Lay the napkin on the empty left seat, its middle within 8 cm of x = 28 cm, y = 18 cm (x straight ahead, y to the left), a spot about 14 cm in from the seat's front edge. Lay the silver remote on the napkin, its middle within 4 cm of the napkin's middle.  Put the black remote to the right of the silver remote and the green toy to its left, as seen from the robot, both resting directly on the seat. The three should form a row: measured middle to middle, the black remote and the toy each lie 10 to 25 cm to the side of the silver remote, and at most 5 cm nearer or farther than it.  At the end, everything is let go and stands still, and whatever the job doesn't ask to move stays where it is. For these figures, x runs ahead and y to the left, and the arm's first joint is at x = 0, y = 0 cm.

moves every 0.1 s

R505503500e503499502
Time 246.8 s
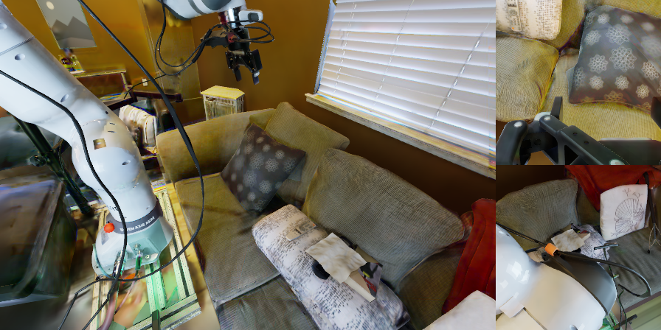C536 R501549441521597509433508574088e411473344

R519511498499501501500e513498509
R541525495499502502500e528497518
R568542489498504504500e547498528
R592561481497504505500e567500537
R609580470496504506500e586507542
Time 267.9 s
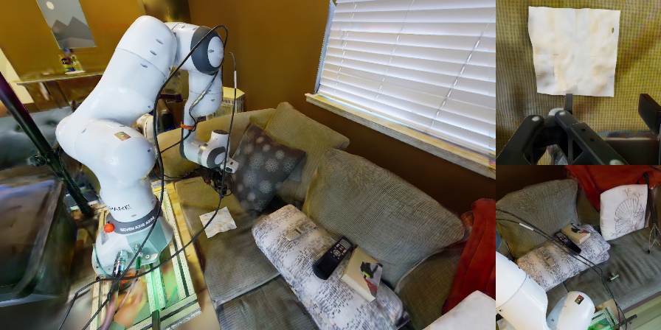C536 R461684436489599494453500588068e458514407

R586494497500496499500e534501478
R635487485499494499500e551500462
R613488486500496500500e545500465
R634480465499495500500e551499454
R647473440497493500500e550499446
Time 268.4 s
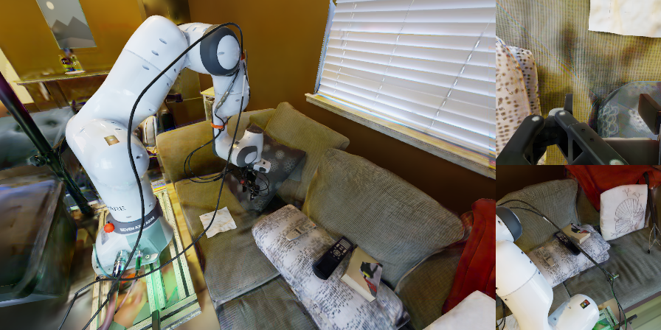C536 R504680427493599491448504585068e473514395

R611477452498494500500e536499459
R620470430497495500500e536499451
R613467414495494501500e532499449
R581475435496495501500e523500462
R572474434497496502500e520500463
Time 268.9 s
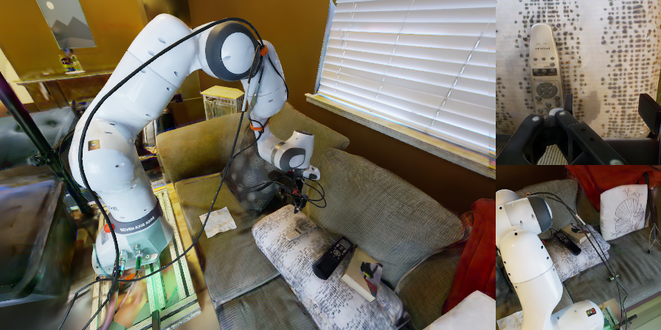C536 R548669397494599484444510582068e485513378

R549481451498497502500e514501473
R530487472499497502500e508501484
R516493489
R505497500
R502499504
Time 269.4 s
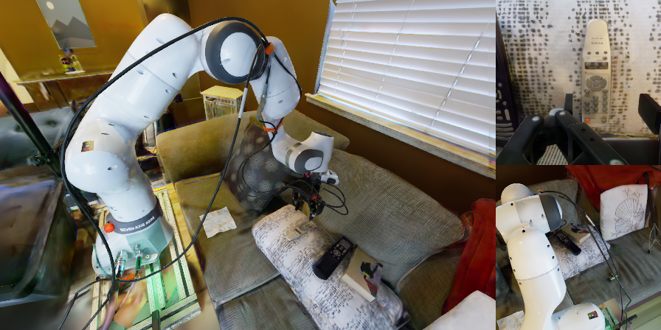C536 R557666386493598482442510581068e487513373

R502499504
R502499504
R502500503
R502500502
hold
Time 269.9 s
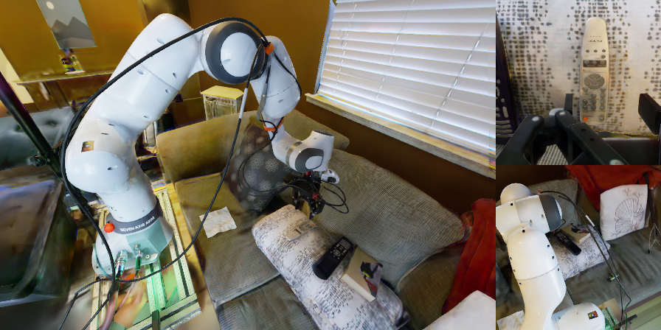C536 R557665387493598482441510580068e487513373

hold
hold
R500502499
hold
hold
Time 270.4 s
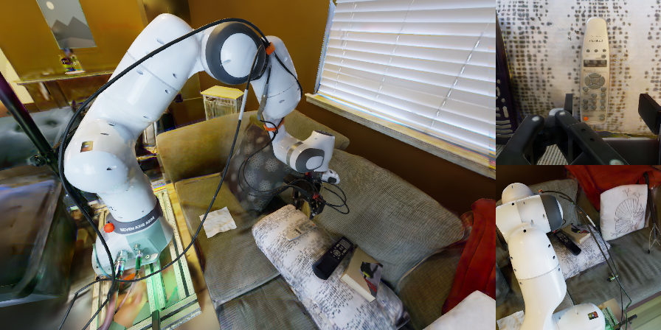C536 R557665387493598483441510580068e488514372

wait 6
R500511498
R499523496499500499500
R499536493
R500542491
R502542490499501497500
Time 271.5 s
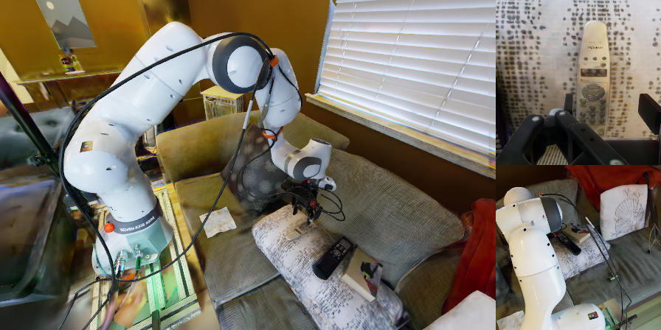C536 R555674385492598483440509580068e490519373

R504529492499501497500
R505523494499501497500
R506518495499501497500
R506516495499502497500
R505515494499502497500
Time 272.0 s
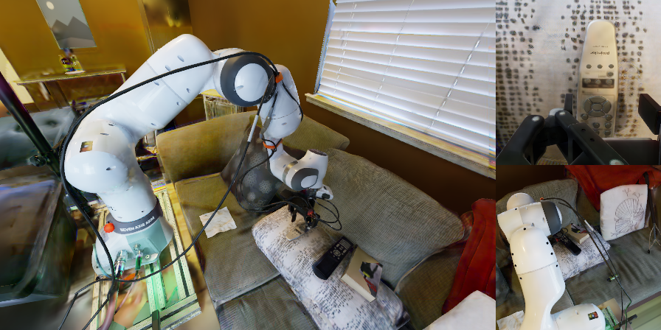C536 R555683384492598482440509579068e493525374

R505514494499502497500
R505512495499502497500
R505511495499502498500
R505510496499502498500
R505510495499502497500
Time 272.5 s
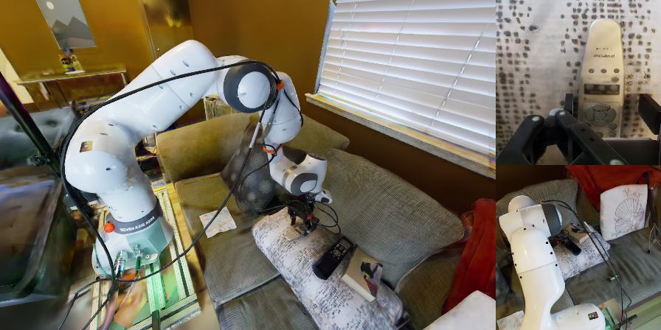C536 R554688383492598482440510579068e494529374

R505508496499502497500
R504505496499502497500
R504504496499502497500
R504503496499502497500
R504503496499502497500
R504503497499502497500
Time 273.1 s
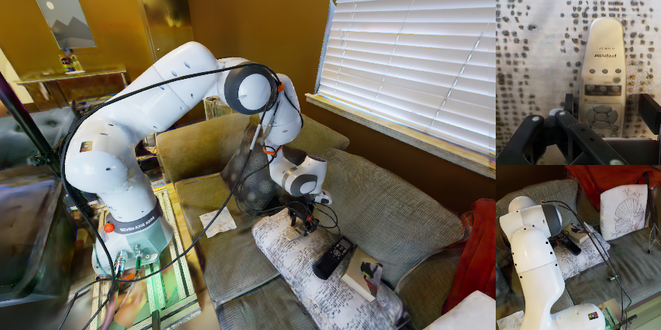C536 R555688383492598482440510580068e495530374

R504503496
R503502496
R501502497
R500502497
R499501498
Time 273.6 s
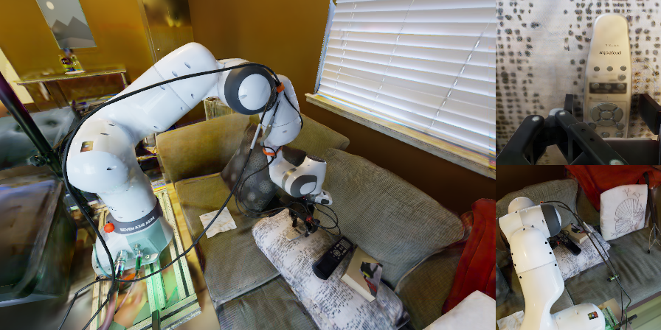C536 R556689382495598482442512580068e495531375

R498501499
R498500499
R498500499
R498500499
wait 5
R498500499500500501460
R498500499500500501460
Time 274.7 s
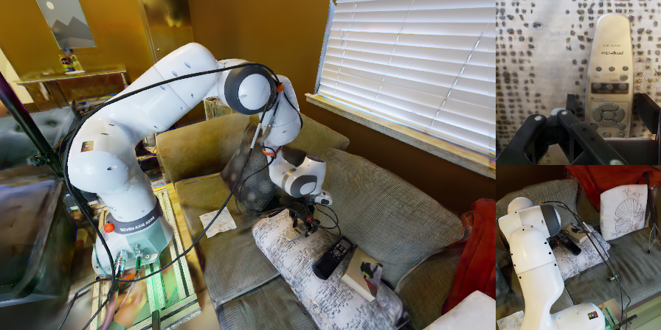C536 R556689382495598481442512580060e494531375

R498500500500500501460
R495501503501500502460
R494503503501500502460
R494503503501500502460
R494503503501500502460
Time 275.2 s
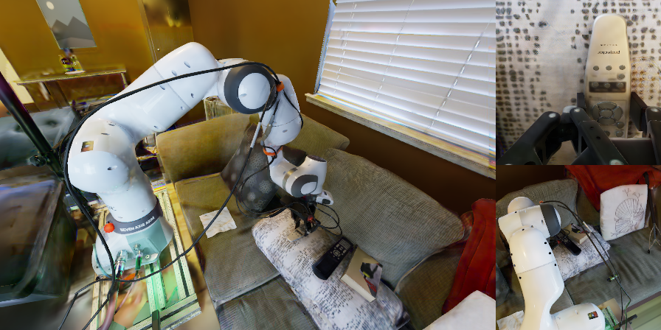C536 R557688381495598481442513580047e494530375

R494503503
R494503503
R494503503
R494503503
R491488502
R488473502
R475455505
R462440509
R453443516502501501490
R448452523
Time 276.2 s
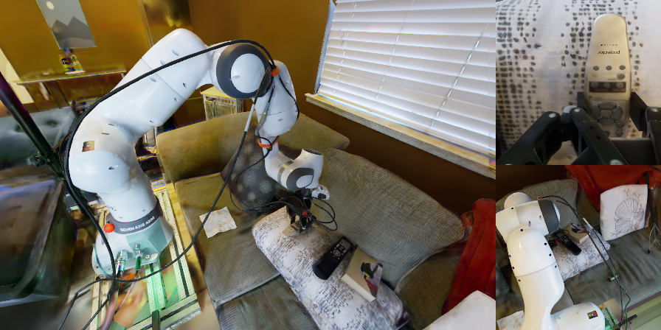C536 R549680382493598481442512581046e491521375

R445464526502502500490
R458474521
R460481521503501499490
R462484522504501498490
R458486524504502498490
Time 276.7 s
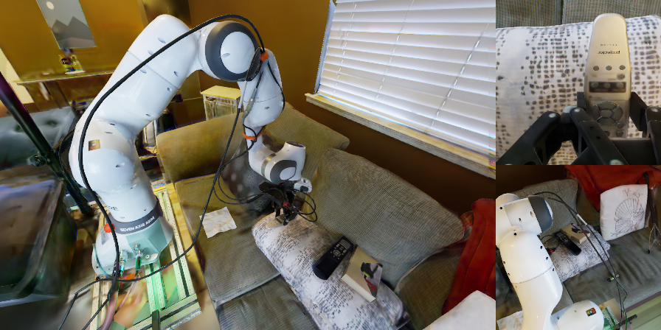C536 R535677388492598481443511582046e485514379

R467485522503502499490
R465485524503502499490
R463485526504502499490
R458486529505502499490
R466485524504502499490
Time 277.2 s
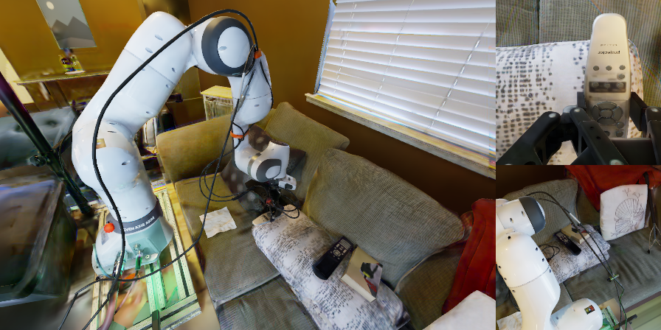C536 R520679394492598482445511583046e481512383

R465485525504502499490
R463485526504502499490
R458486529504503499490
R466485524504502499490
R465486525504503499490
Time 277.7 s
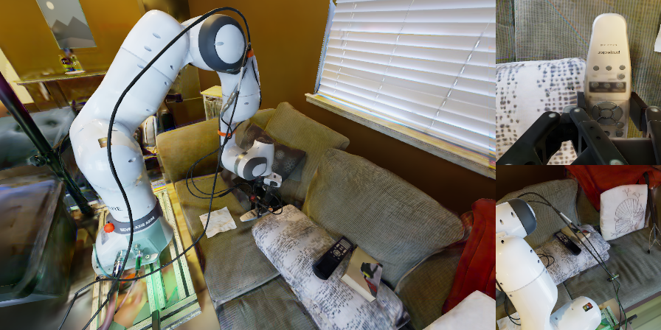C536 R507680400492598484446510584046e476511388

R463486526504503499490
R458487528504503499490
R467486524504502499490
R465486524504502499490
R464487525504503499490
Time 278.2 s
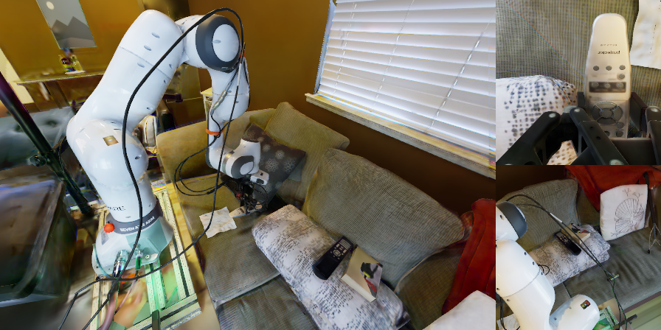C536 R494681407493599485448509585046e471511394

R459488527504503499490
R467487523504503499490
R465490524504502499490
R464493524504503500490
R459497526504503500490
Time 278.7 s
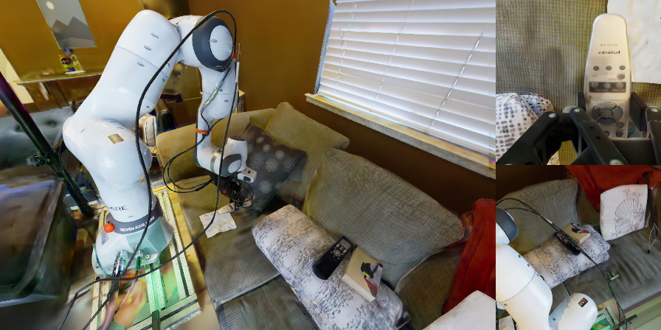C536 R481682413492599488450507586046e466511399

R468497522503502500490
R469505521503502499490
R469512521503502499490
R465519522503503499490
R472515519503502499490
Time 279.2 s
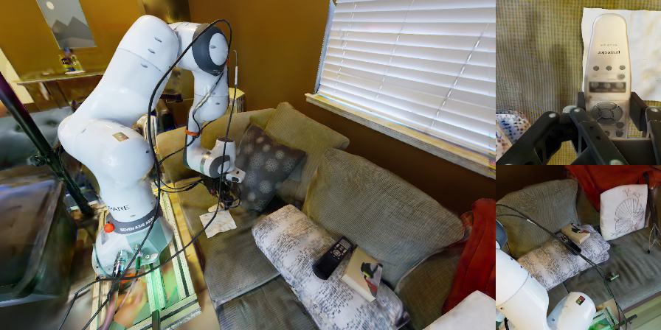C536 R470685417492599489452506587046e462514404

R476522519503502499490
R479528520503502500490
R479535521503502500490
R484528520503502500490
R487533518503502499490
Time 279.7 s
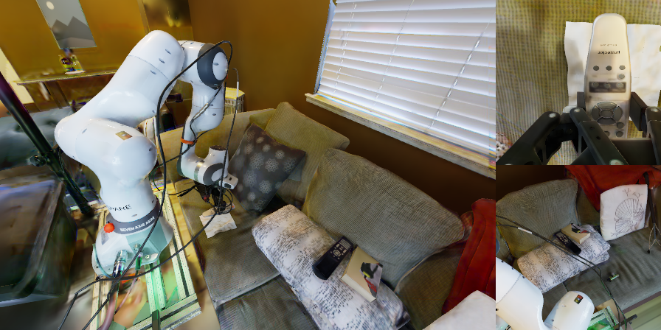C536 R461697419492599489453506588046e460526411

R489536518503501499490
R490539517
R491533517
R493531516
R494526516
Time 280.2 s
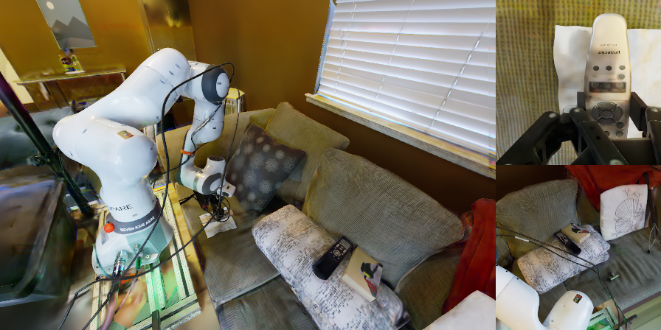C536 R458709419493599489452506588046e460538416

R495522517502502500490
R496519517502502500490
R496515517503502500490
R496511516503501500490
R496509516
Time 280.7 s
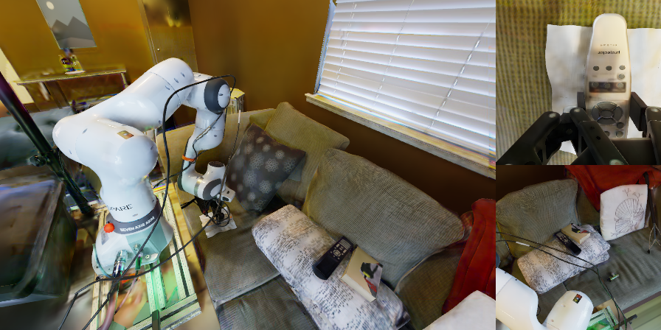C536 R457717420492599489453506588046e460547417

R496507515
R496507516
R496506515
R496504515
R497501515
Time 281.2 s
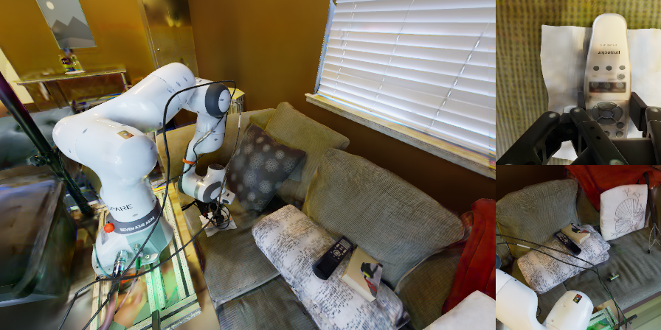C536 R457721420492599490453505588046e460550417

R497498515
R497497515
R497497515
R497497513
R498497508
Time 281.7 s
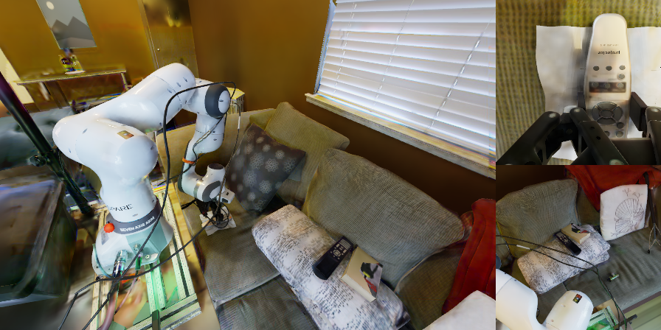C536 R456721423492599492454504589046e460550417

R500497504
R501497500
R501497499
R501497499
R501497499
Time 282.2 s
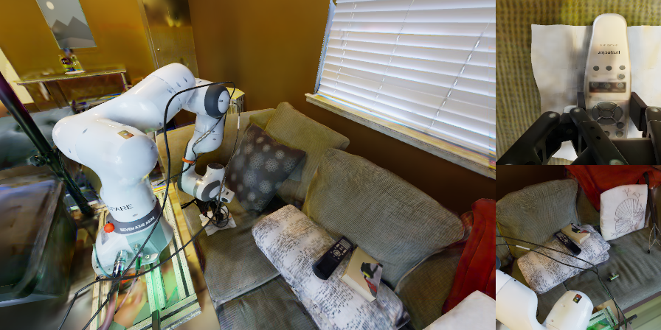C536 R456721424493599492453503588046e459550418

R501497499
R501497499
R501497499
R500498499
R500498498
R500498498
R500498498
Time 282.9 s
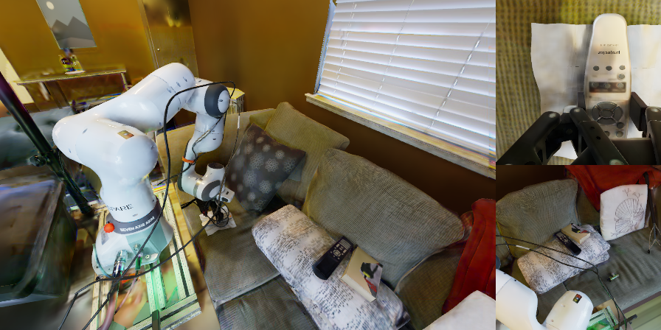C536 R456721424493599492453503588046e459550418

R500499498
hold
R500500499499501500517
R501500499499501500517
R500500500500500500517
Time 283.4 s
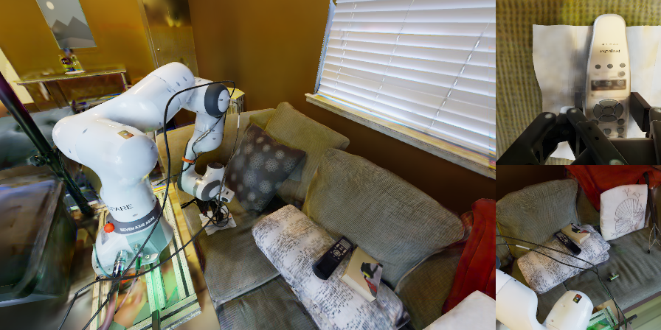C536 R456720424493599492454504588056e459550418

R500500500500500500512
hold
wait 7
R501487500
R502473501
R509453499500500500512
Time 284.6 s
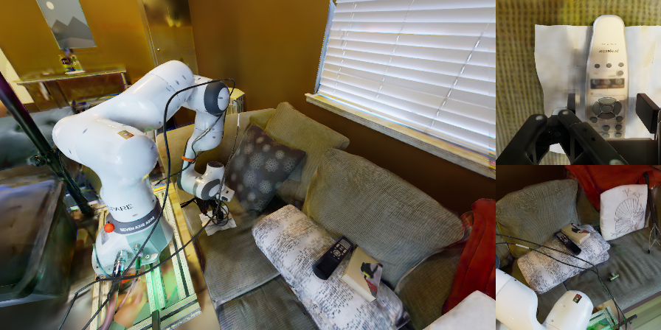C536 R457717424493599492453503588065e459546417

R516438497499500500512
R521428493499500500510
R523423491
R522421489
R521421489
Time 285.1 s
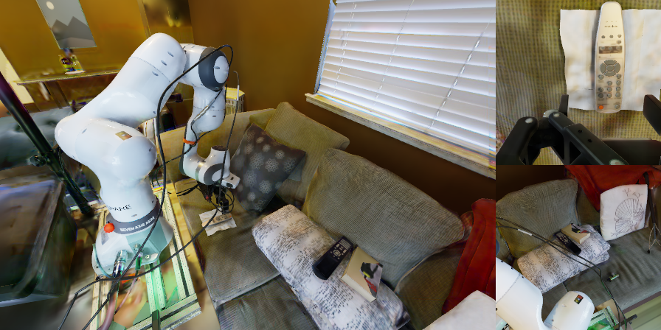C536 R465695423494599492455504589076e460525411

R513442491
R506463493
R500482495
R498494497
hold
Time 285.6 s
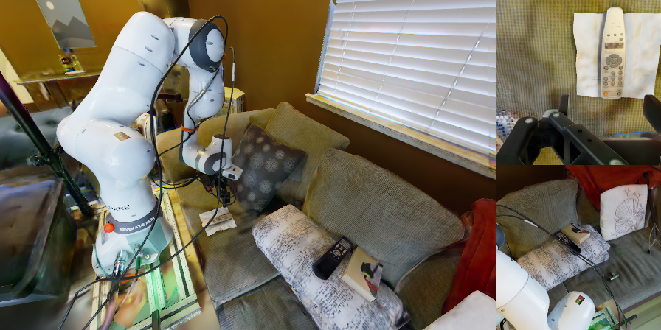C536 R467683421493599492454504589076e459512404

R502501502
R503501503
R503501503
R503501504
R502501504
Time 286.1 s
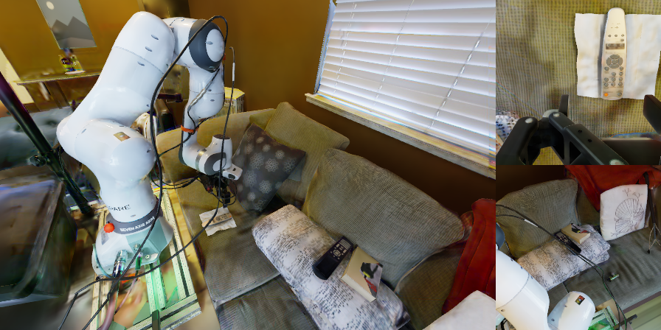C536 R467683420493599492453504588076e460512404

R502501504
R501501502
hold
hold
hold
R504502501e503502499
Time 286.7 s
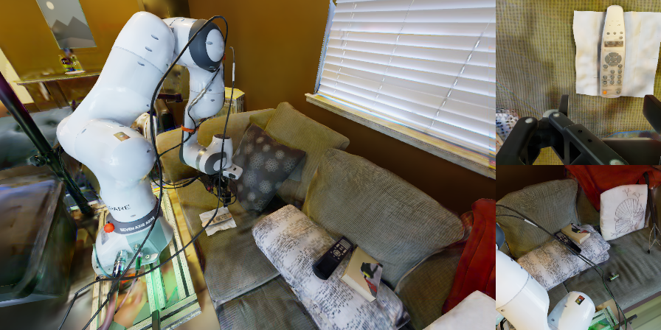C536 R468682421493599492453504588076e460512404

R516503504500500501500e509503496
R534504507500499502500e518506492
R557505509500497503500e529509486
R581506508500495504500e539513479
R601505502500494505500e548517472
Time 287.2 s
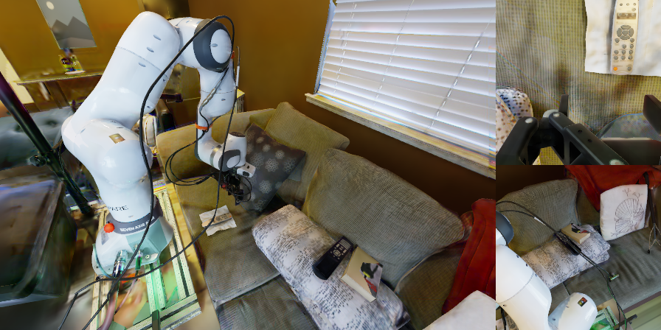C536 R485681423491599490451504587076e467512398

R618504491500492506500e553522466
R630502476501492506500e556526460
R636498460501491506500e555529454
R636493443502491507500e553531449
R593498459502493505500e537526465
